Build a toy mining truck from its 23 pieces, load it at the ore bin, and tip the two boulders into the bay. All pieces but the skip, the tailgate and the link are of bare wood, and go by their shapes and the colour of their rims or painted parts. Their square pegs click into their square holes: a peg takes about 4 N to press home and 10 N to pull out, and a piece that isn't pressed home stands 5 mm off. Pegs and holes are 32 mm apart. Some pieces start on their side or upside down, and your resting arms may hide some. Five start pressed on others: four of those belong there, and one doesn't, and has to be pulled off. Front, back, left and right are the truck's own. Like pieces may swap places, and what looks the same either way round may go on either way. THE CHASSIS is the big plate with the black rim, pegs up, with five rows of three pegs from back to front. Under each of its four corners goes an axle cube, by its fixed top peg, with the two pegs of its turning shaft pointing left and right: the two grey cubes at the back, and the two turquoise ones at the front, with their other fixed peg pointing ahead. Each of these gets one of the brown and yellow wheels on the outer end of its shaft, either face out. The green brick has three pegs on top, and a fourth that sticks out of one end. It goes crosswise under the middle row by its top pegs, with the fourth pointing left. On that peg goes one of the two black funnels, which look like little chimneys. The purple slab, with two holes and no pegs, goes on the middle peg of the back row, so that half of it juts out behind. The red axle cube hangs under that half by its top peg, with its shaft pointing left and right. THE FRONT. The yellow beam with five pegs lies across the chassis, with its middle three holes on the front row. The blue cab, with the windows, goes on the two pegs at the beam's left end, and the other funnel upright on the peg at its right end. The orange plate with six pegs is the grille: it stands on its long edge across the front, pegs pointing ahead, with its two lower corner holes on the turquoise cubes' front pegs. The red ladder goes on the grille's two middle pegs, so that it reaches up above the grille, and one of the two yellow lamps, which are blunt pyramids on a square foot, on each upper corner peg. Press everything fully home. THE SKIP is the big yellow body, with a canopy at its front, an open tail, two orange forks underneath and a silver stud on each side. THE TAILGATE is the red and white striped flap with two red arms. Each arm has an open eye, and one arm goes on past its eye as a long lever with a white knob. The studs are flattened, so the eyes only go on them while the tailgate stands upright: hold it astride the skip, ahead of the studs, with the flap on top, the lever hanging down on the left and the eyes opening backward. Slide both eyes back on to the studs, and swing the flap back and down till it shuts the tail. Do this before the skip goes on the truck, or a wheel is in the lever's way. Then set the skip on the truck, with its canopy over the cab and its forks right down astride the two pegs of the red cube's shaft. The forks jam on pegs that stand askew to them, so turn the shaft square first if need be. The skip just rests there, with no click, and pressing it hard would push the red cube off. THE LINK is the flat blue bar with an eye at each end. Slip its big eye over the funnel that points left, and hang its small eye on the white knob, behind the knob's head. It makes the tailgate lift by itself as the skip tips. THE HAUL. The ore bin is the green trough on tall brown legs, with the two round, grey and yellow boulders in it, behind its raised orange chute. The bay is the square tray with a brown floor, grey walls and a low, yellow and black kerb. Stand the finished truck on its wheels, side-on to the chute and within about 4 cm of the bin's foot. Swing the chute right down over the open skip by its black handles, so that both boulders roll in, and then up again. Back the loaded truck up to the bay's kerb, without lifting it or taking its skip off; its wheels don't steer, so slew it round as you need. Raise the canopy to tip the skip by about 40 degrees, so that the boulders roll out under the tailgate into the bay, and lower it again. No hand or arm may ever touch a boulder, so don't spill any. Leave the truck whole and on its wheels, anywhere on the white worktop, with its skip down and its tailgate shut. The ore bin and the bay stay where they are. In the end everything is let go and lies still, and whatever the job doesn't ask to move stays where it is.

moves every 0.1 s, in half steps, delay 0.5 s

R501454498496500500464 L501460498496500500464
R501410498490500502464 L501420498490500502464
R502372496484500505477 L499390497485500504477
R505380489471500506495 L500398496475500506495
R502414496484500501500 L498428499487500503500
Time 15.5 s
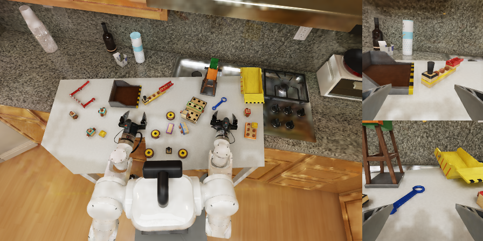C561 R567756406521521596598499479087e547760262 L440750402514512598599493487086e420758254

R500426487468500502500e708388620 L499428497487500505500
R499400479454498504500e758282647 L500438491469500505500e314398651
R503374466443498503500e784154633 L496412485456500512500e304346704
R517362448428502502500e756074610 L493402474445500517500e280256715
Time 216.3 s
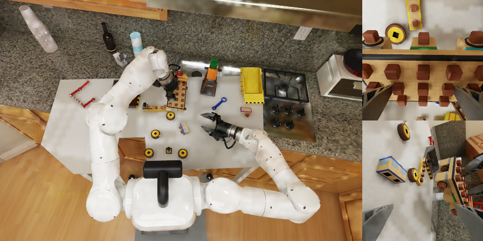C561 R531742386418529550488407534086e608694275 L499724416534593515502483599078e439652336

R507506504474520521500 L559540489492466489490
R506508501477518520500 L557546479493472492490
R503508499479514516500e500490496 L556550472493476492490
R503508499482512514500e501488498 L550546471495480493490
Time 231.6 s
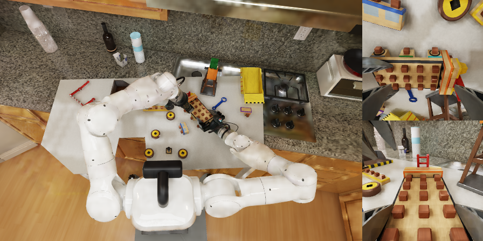C561 R533753402443527578581500559086e607683291 L512737408537588528440500580086e432648333

hold
hold
hold
hold
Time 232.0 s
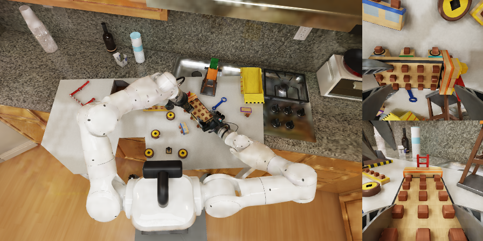C561 R533753402443527578581499559078e607683291 L512737408537588528440500580086e432648333

R504464497
R509428495
R530430488
R548454479
R553478479
R554472484
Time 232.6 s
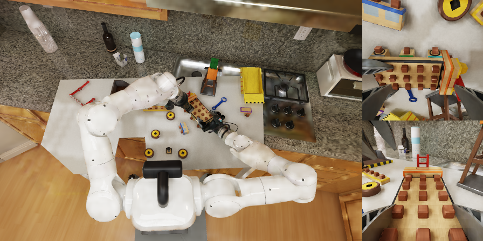C561 R534753402443527578581500559078e606681291 L512737408537588528440500580086e432648333

R560468483
R556472485
R556472485
R555472483
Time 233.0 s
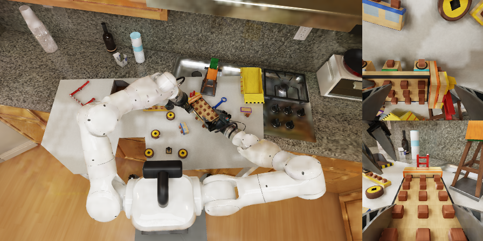C561 R541745398443529577580500559078e601663291 L512737408537588528440500580086e432648333

R555472487
R531478495
R526480497
R525480494e502502479
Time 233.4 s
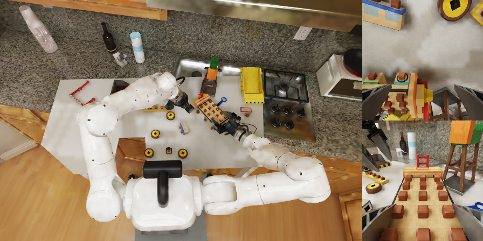C561 R552741393443529577580500559078e598657288 L512737408537588528440500580086e432648333

R529480496e503504477
R521480499
R516484499
R515484501
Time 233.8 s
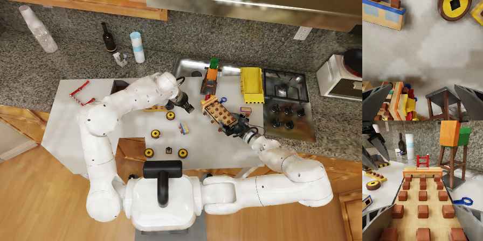C561 R561739389443529577580500559078e597654285 L512737408537588528440500580086e432648333

R513484500
R513482502
R514482503
R512484504e503506484
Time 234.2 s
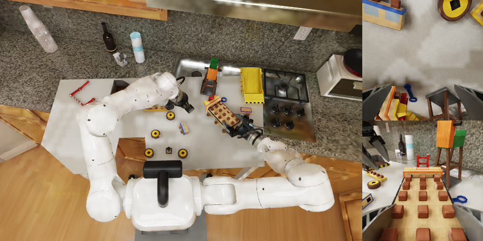C561 R566738387443528577580500559078e597654282 L512737408537588528440500580086e432648333

R504486504e504508487
R499488506
R499488506
R497490505
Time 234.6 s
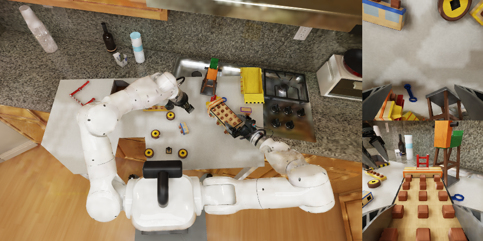C561 R568737386443529577580501559078e597654281 L512737408538588528440500580086e432648333

R497488505
R498490504
R498494504
R498496504
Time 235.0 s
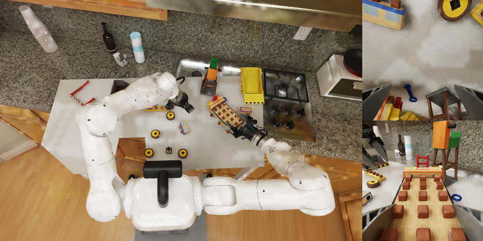C561 R570736386443528577581500559078e597654279 L512737408538588528440500580086e432648333

hold
hold
hold
L478508482496502504490
L452516465492502512490
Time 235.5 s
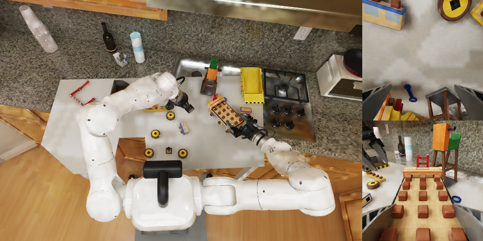C561 R569735386443527578581500559078e597654279 L512737408538588528440500580086e432648333

L438520458489502517494
L461514474493502510500
L461512474494500508500e504480482
L448518465492500512500e505472476
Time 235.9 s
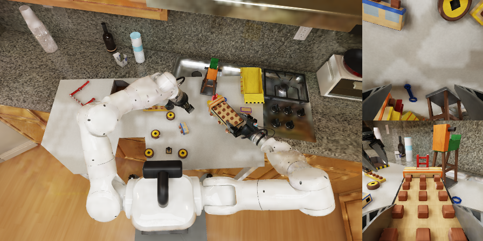C561 R569735386443527578581499559078e597654279 L512737408538588528440500580086e432648333

L437520460492500516500
L458514473495500511500
L460514472493502510500
L449518464492502512500e505480480
